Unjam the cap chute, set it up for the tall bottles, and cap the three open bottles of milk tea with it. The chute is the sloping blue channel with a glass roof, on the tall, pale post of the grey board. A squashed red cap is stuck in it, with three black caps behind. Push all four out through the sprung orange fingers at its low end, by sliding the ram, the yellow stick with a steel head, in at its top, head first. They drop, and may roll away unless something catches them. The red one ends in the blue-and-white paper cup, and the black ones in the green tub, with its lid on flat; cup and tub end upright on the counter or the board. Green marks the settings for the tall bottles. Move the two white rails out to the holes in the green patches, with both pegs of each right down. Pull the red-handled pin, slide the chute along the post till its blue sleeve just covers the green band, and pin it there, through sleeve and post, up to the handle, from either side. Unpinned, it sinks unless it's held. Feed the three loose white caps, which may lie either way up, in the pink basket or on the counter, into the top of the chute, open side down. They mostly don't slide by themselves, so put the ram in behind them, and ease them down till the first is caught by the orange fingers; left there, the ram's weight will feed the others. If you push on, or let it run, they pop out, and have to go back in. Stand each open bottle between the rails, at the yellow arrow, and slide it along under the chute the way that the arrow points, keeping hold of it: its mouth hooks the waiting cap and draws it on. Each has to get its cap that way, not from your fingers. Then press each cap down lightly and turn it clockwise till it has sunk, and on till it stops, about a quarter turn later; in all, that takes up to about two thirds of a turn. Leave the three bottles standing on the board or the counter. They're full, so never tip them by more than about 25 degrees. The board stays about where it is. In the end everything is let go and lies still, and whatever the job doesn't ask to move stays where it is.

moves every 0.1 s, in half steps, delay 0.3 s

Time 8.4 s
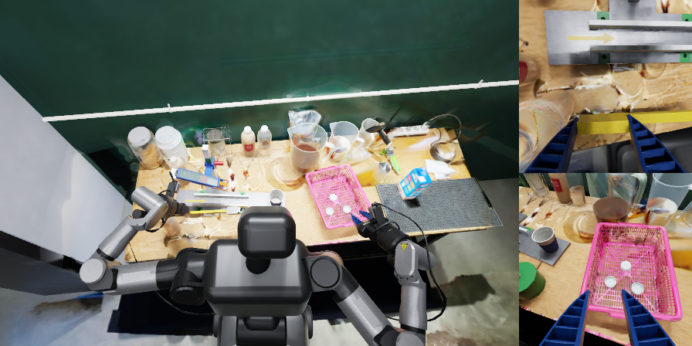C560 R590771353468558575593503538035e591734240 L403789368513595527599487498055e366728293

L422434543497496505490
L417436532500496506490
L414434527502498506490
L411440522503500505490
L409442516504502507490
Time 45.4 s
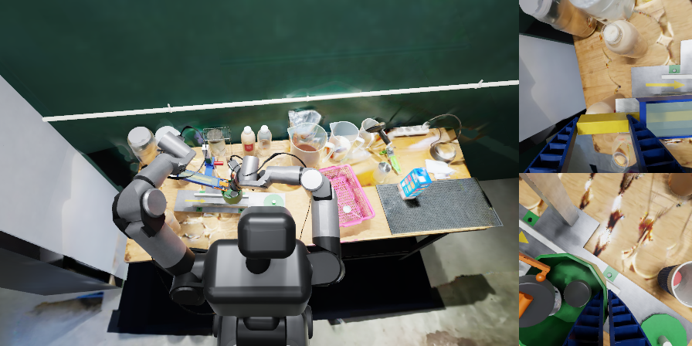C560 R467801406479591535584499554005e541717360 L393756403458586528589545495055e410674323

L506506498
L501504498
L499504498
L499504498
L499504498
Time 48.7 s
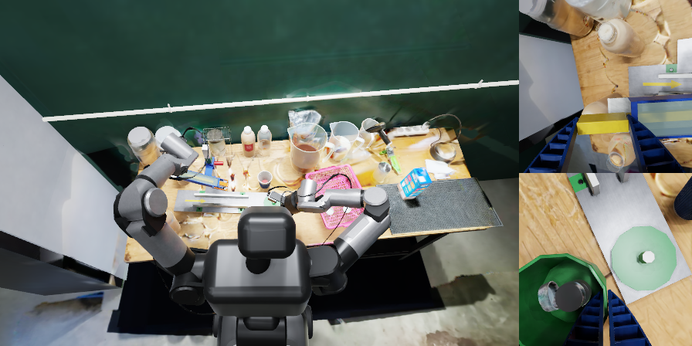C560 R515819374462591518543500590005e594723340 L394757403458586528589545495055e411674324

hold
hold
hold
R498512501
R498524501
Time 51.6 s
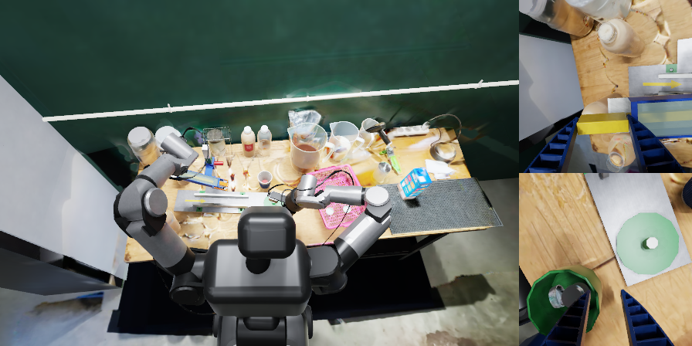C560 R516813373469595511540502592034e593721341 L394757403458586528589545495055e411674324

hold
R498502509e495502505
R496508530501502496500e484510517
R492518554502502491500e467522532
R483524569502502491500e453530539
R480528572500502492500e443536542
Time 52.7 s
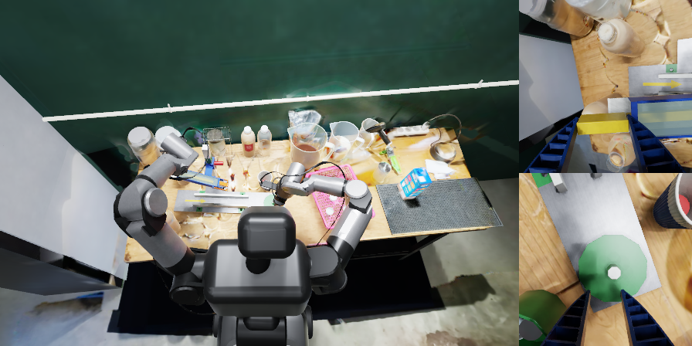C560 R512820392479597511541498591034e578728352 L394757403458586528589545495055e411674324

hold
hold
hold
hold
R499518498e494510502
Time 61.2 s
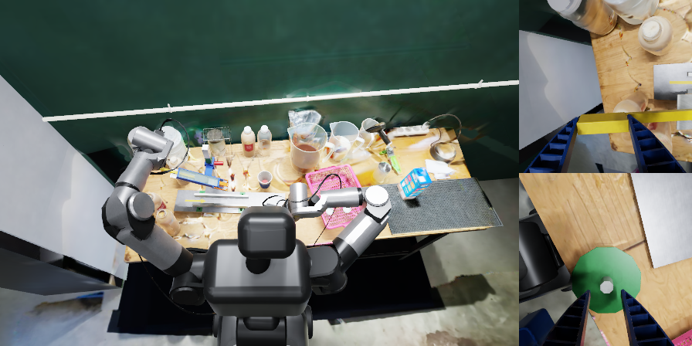C560 R516807356480598507533499594034e591721342 L374747404458586528589545495055e402677321

L473486501
L473486501
L473488501
L480490501
L480490501
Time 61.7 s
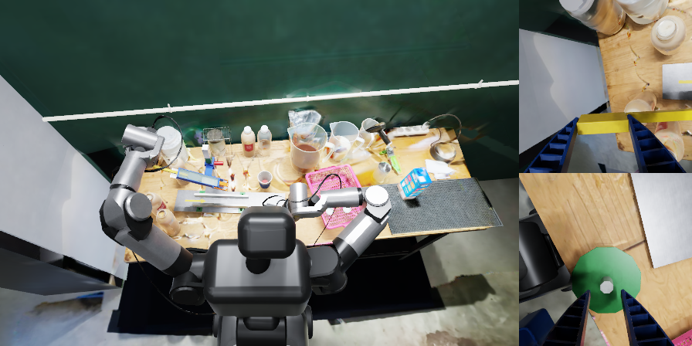C560 R516807356480598507533499594034e591721342 L367743405458586528589545495055e400679321

L478488502
L476486502
L476486502
L476488502
L476488502
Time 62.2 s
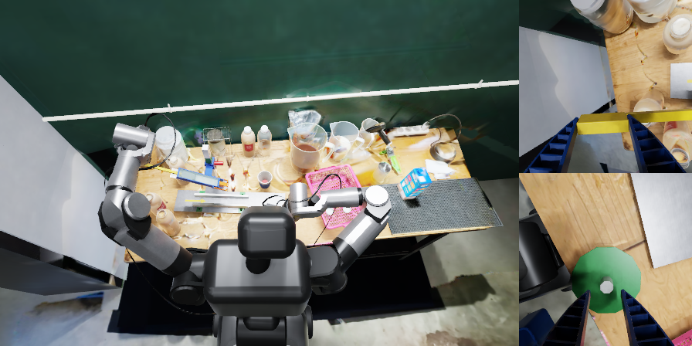C560 R516807356480598507533499594034e591721342 L361740405458586528589545495055e398680321

L476486502
L478488502
L480490501
L478488502
L476488502
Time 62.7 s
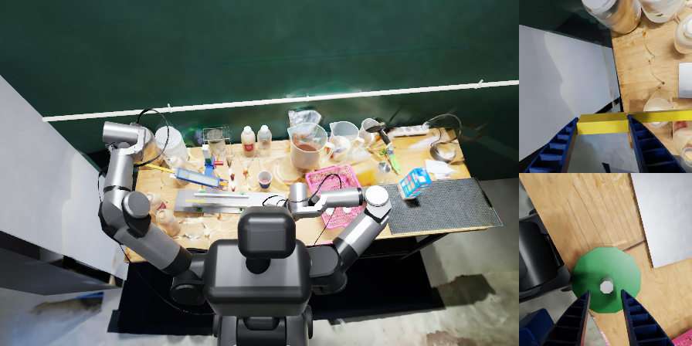C560 R516807356480598507533499594034e591721342 L354736405458586528589545495055e397682323

L474488503
L476488502e508504514
L476486502e508504516
L473484501
L477488500
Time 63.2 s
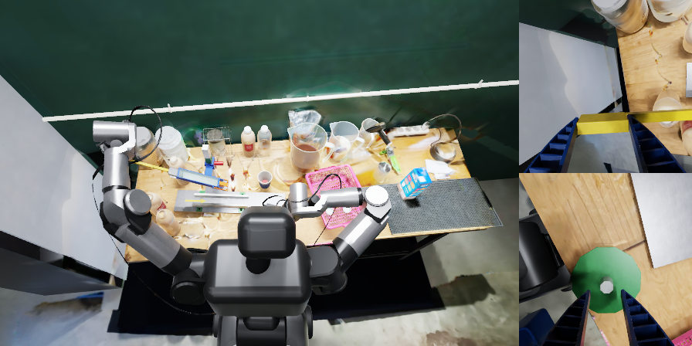C560 R516807356480598507533499594034e591721342 L348733405458586528589545495055e397684325

L484490502
L484490502
L488480493
L490468484
L492460479
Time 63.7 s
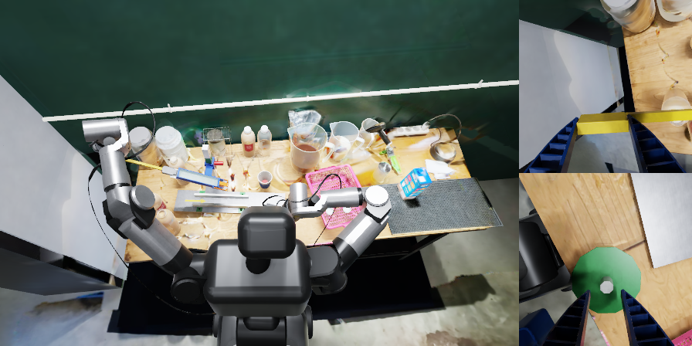C560 R516807356480598507533499594034e591721342 L343730406458586528589545495055e398686329

L494460479
L497476488
L497490497
hold
hold
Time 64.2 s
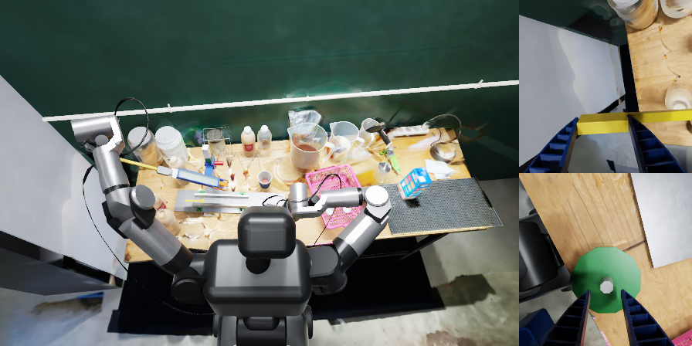C560 R516807356480598507533499594034e591721342 L340723401458586528589545495055e398686329

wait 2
L503500503502502499490e499498496
L509498510504508499490e498496492
L517492516507514496490e496492486
L525488524511518493490e497488480
L533484531516522492490e495484472
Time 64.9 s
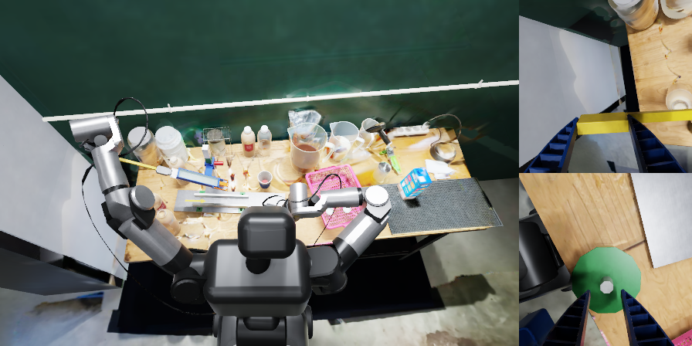C560 R516807356480598507533499594034e591721342 L341723402458586529589545494055e398685328

L542482534520526491490e492480461
L551478536524530489490e490480455
L559474536527530487490e489480451
L566470532531530484490e486484446
L572466531536528480490e482486441
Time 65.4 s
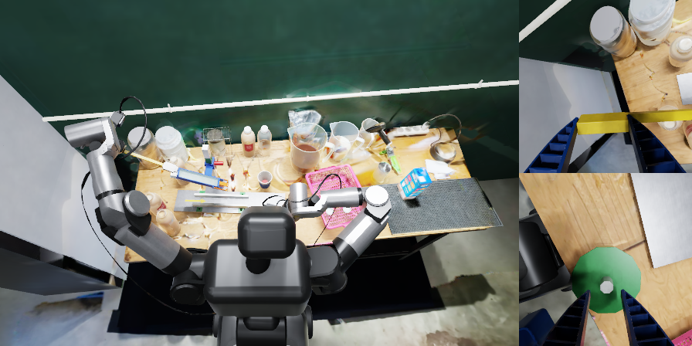C560 R516807356480598507533499594034e591721342 L350720410472584548589540481055e396682321

L575462526539526475490e481492437
L571460518540522473490e479498437
L568456513542516470490e477502436
L564456508543510468490e475510436
L556460502540506465490e473516437
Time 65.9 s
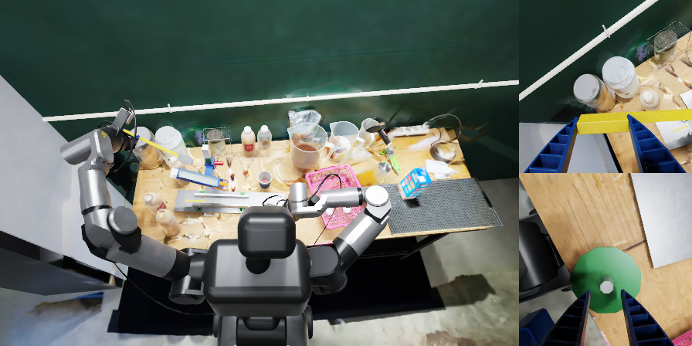C560 R516807356480598507533499594034e591721342 L368712419502566575589533469055e392678307

L547470496535500462490e471522444
L537482492531494461490e470528448
L534500489524490458490e469534452
L532520487515488457490e471538460
L537542484506488459490e470538466
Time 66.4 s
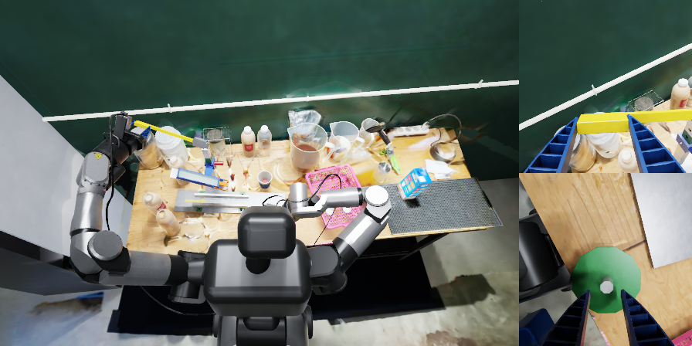C560 R516807356480598507533499594034e591721342 L382702420521531593595516473055e386682292

L544564480496488462490e472540474
L558580476489490466490e474540480
L571594471482494470490e476538488
L583604462475500476490e477540492
L592614451469502477490e476542496
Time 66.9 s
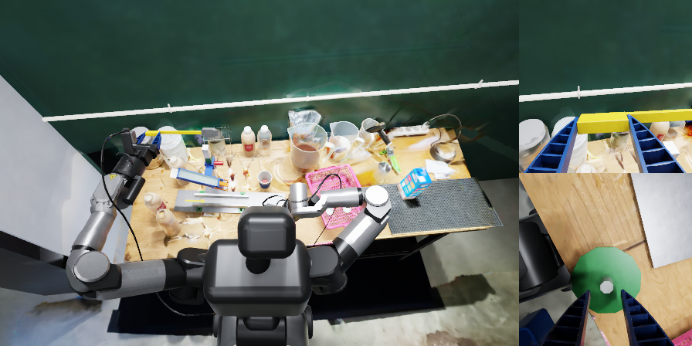C560 R516807356480598507533499594034e591721342 L391714416517518597598483487055e378691283

L604610441466508482490e482536501
L601600436468512488490e485528504
L596590433469512492490e487526506
L585578432472514497490e489522507
L576562434477516498490e491518506
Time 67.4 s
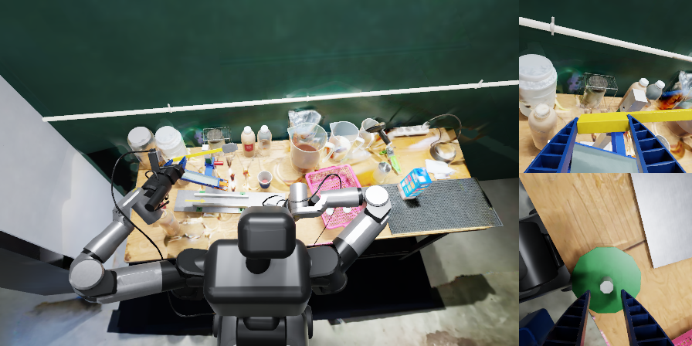C560 R516807356480598507533499594034e591721342 L412742404521540589593463494055e373700282

L558550445481512499490e493514506
L543534460485510500490e495508505
L526518474492506500490e497504503
L512504491e498502501
L506500498
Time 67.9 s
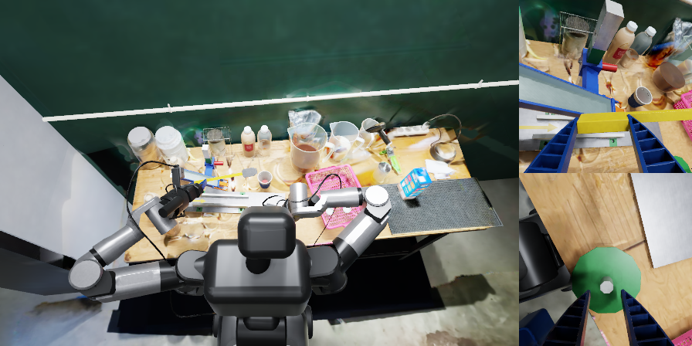C560 R516807356480598507533499594034e591721342 L430761388531558575591460493055e371705283

hold
hold
hold
hold
L497548488486498502490e495504522
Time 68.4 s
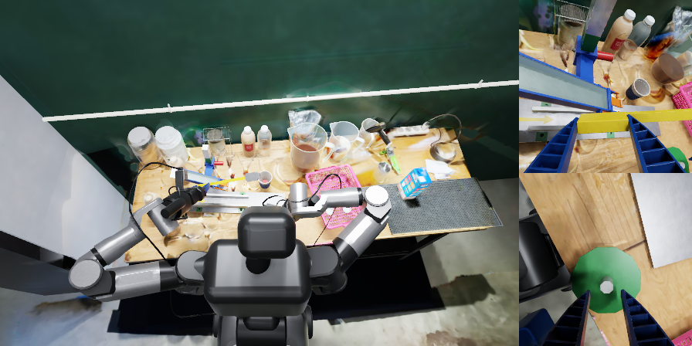C560 R516807356480598507533499594034e591721342 L432762386532560573591460493055e371706285

L484654455452494513490e492514572
L471726415428492523490e492524610
L475686412440496522490e498524594
L488582454472500512490e501512543
L497518488494500502490
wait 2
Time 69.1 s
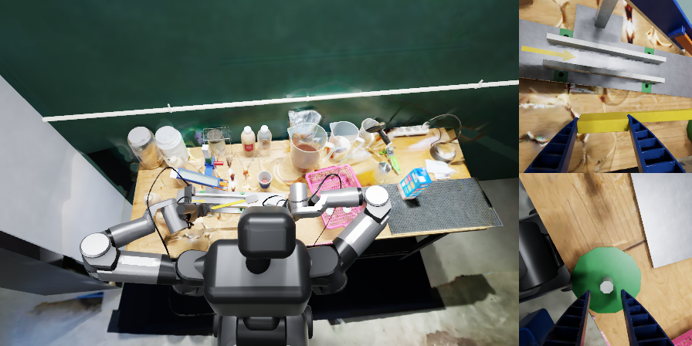C560 R516807356480598507533499594034e591721342 L427798372520587544596473511055e369709300

hold
hold
L493520496495498505490e500506516
L479566485485498514490e505518548
L465616470475498523490e509536580
L457638455473498530490e516550593
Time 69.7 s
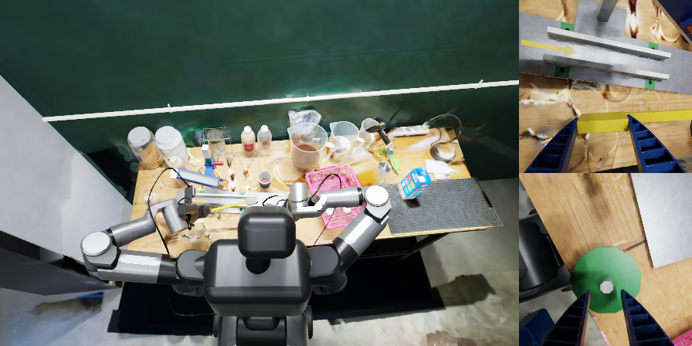C560 R516807356480598507533499594034e591721342 L427800371519588543596474512055e370711303

L461626454479500528490e520552582
L476582465486504518490e516538554
L489534482494502508490e508516521
L497506497
hold
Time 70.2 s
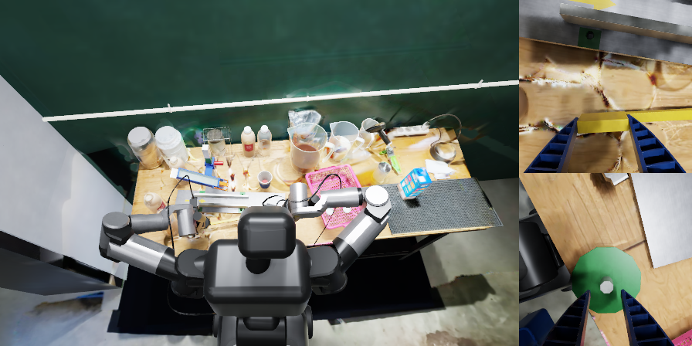C560 R516807356480598507533499594034e591721342 L418827363499596527599497515055e373719320

L500500500
hold
L500512500
L501524502
L499532498
L499524498
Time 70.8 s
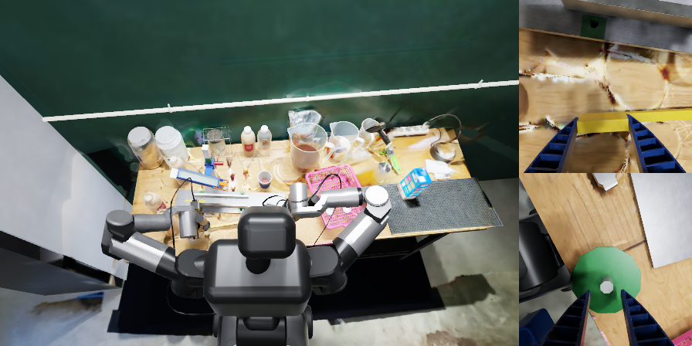C560 R516807356480598507533499594034e591721342 L417830362497597526599499515055e373721322

L499514498e495522495
L500506500500500500514e494518491
L498504499500500500513
L496502499501500502510
hold
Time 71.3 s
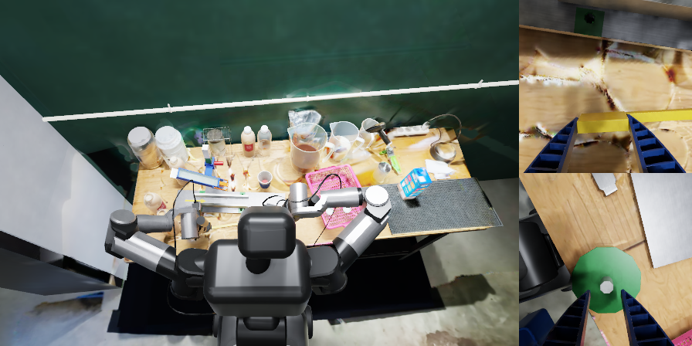C560 R516807356480598507533499594034e591721342 L418835363497597526599499515056e374725324

hold
hold
L499462498
L500424500
L500406508
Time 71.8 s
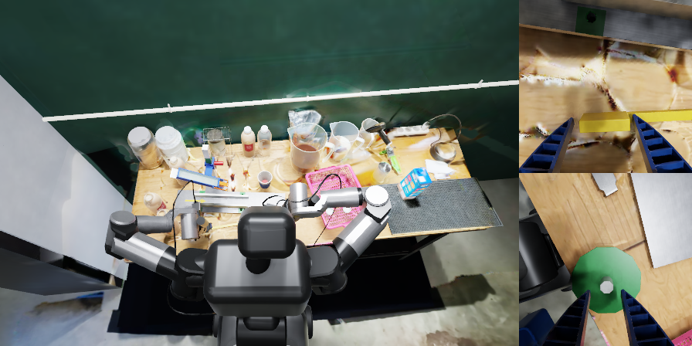C560 R516807356480598507533499594034e591721342 L417835363496596526599500515067e373725323

L500406508
L500444508
L500482508
hold
hold
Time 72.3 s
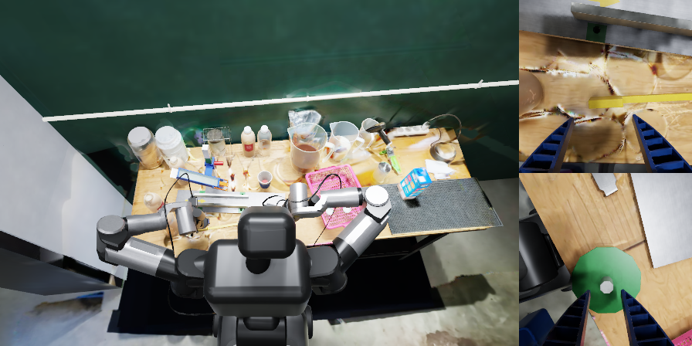C560 R516807356480598507533499594034e591721342 L417817362496597525599500515067e372717316

L504476507500484494500
L509452512501468489500
L511438524505464488500
L511436526505464488500
L508432531506464490500
L509428533508464490500
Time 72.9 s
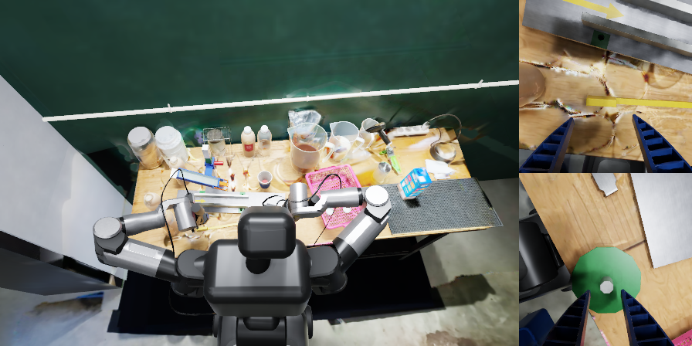C560 R516807356480598507533499594034e591721342 L418811363497597525595495530067e371714314

L510420537508464490500
L511416541508464490500
L514412546505462488500
L514410544503464489500
L513410548501464487500
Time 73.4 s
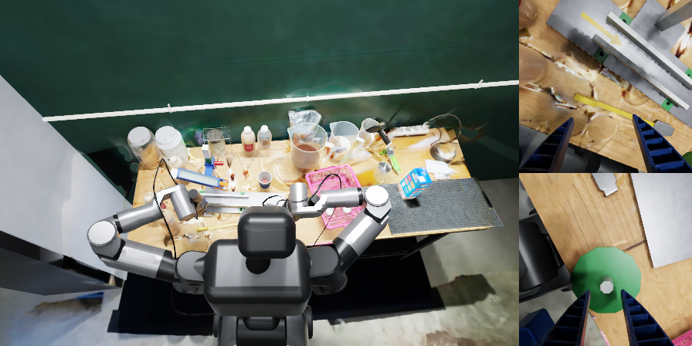C560 R516807356480598507533499594034e591721342 L421793370497596528578485560067e372709313

L511416551497464488500
L508432552493464487500
L506448552490466486500
L503470543489474489500
L502484532490480492500
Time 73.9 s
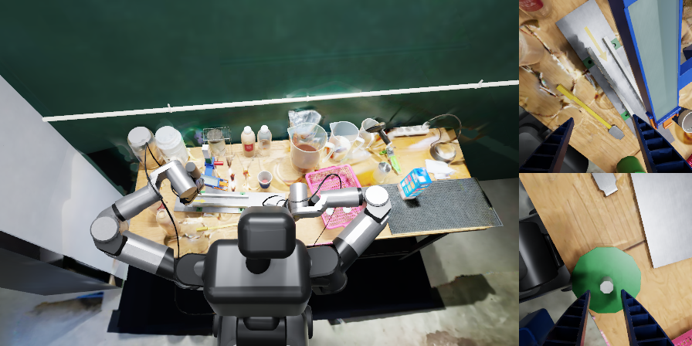C560 R516807356480598507533499594034e591721342 L423772381497597525551479584067e377706320

L500490525490484494500
L500492523492486494500
L499496513495492495500
L501500510495492495500
L500500515493490496500
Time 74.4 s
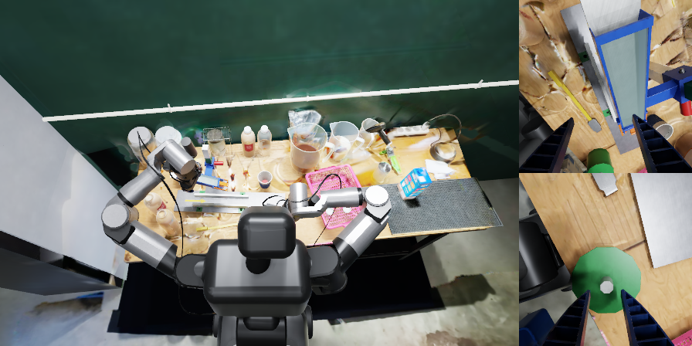C560 R516807356480598507533499594034e591721342 L423765391501599516531484594067e383706329

L500502516491488496500
L500502515493490496500
L499502513495492495500e513492511
L499502511493492496500e515490510
L499498511496494499500
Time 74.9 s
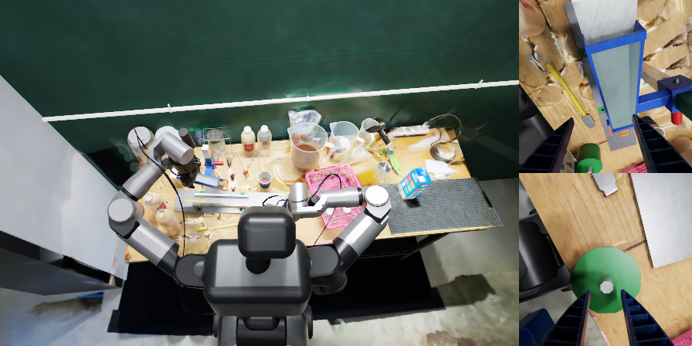C560 R516807356480598507533499594034e591721342 L423765394504599511522489597067e386706334

L501498510498496499500
L500500508497494497500
L500502508495494497500
L500504506495494497500
L500504506495496497500
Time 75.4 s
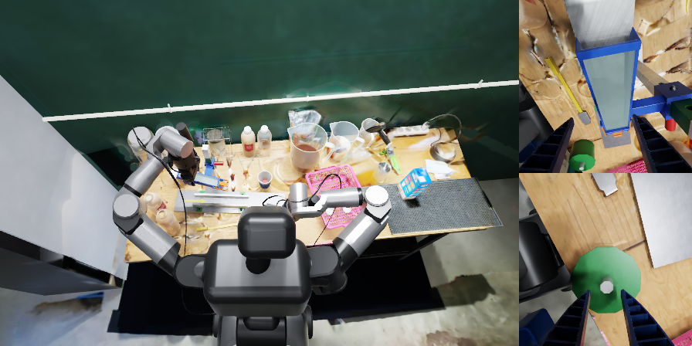C560 R516807356480598507533499594034e591721342 L423765397506600507515492598067e389705336

L498504507495496497500
L500504508495494497500
L500506506493494498500e515492509
L500504506495494497500e515490509
L499500511498494499500
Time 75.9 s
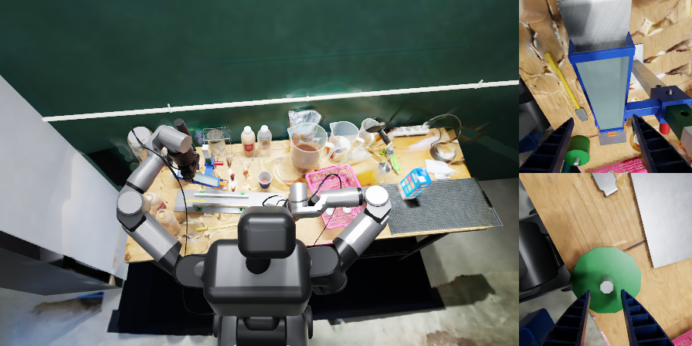C560 R516807356480598507533499594034e591721342 L423766399508600504511495599067e391706339

L501500510497496497500
L502500506
hold
hold
hold
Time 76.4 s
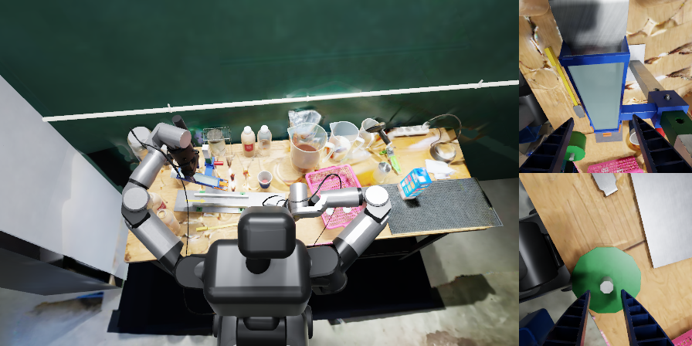C560 R516807356480598507533499594034e591721342 L422766401511599500506499600067e394705341

hold
L502522499e499506502
L504560499e492518502
L505568497e490522503
L499538496e494514502
L498508499
hold
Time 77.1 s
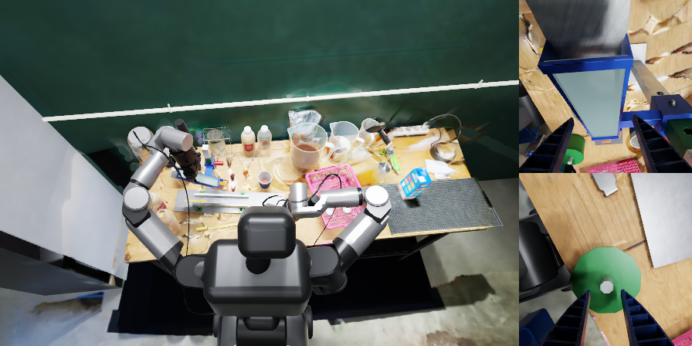C560 R516807356480598507533499594034e591721342 L424773401511599500506499600067e393707341

hold
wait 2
R496500507e498500501
R479500524504502507500e495502505
R458498546510502514500e492504508
R442496569515500519500e485506512
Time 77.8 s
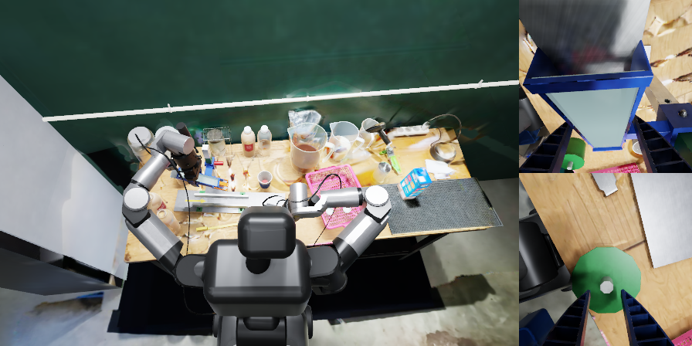C560 R516807357480598508533499594034e591721343 L423776401511599500506500600067e392709341

R427492590521500525500e480506518
R417486607524500529500e476508519
R412478614527496530500e471510522
R409468624533494531500e467510523
R410462623536492528500e465510524
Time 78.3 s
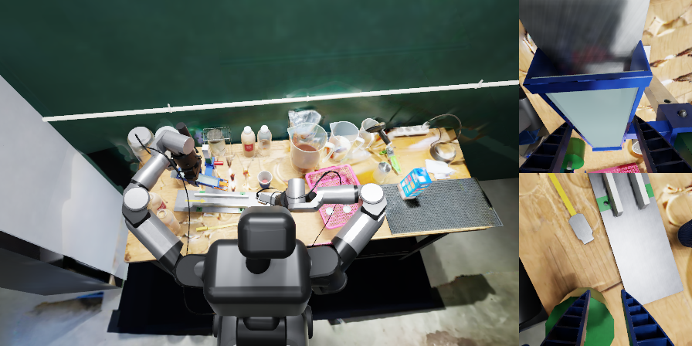C560 R501805374464591521535492594034e587722345 L423776401511599500506500600067e392708341

R413454616536486528500e461510525
R417450607538482527500e462510522
R424448597541482522500e460510521
R427450577540478518500e460508521
R433452559537474515500e460508519
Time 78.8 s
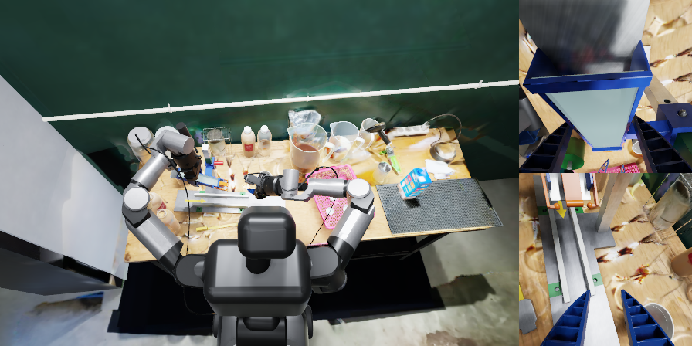C560 R477794405438567541530472591034e579725351 L423776401511599500506500600067e392708341

R443458544536474511500e463508516
R448464528534474510500e464506514
R454474514528474505500e468506513
R464482505523478502500e472504510
R473488499519482501500e477504508
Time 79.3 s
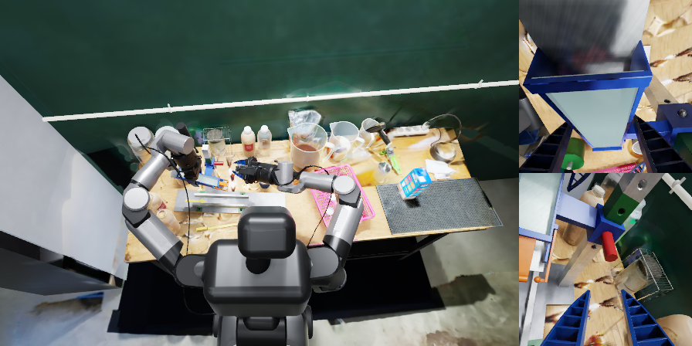C560 R459781421419539544517444581034e570727356 L423776401511599500506500600067e392708341

R481494497513486501500e483504505
R489498499508492500500e488502503
R494498500e494500502
R498502499
hold
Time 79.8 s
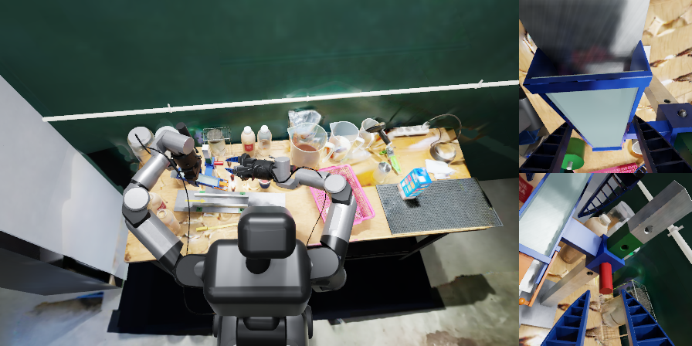C560 R452777422412530536505431572034e564728358 L423776401511599500506500600067e392708341

hold
hold
R487506506e483502505
R461518518e451510511
R440524524e427518513
R449518518e438516508
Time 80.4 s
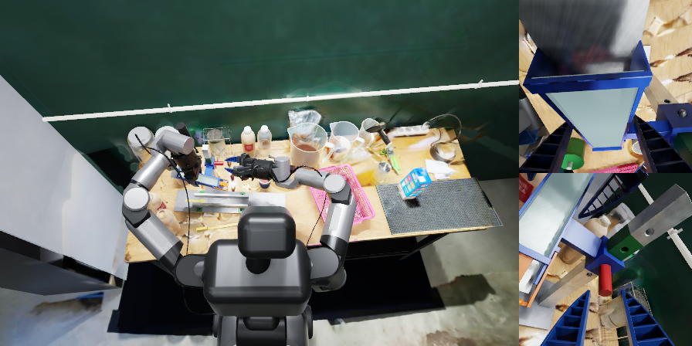C560 R451777422411530535505430571034e562728358 L423776401511599500506500600067e392708341

R475508509e470508504
R495502503
hold
hold
hold
